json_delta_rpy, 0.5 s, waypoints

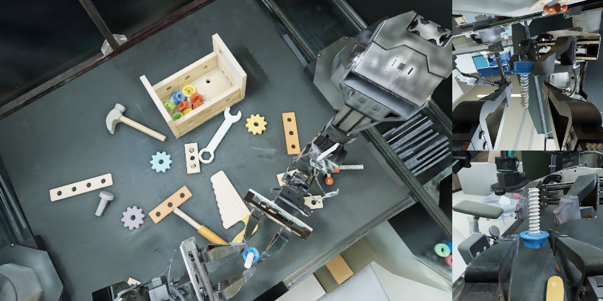R -202 -10 89, -40 92 3, 92 40 -1, 33. L -202 3 117, -22 -97 8, 96 -20 18, 40. Camera -120 -7 713, 20 -12 -97, -55 -84 -1

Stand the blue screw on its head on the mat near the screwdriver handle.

{"right": {"position": {"x": 0.0, "y": 1.2, "z": 2.0}, "rotation": {"roll": 0.6, "pitch": 0.3, "yaw": 0.0}, "grip": 0.25}, "left": {"position": {"x": -1.9, "y": 1.9, "z": -5.2}, "rotation": {"roll": 0.0, "pitch": 0.1, "yaw": 0.0}, "grip": 0.55}}
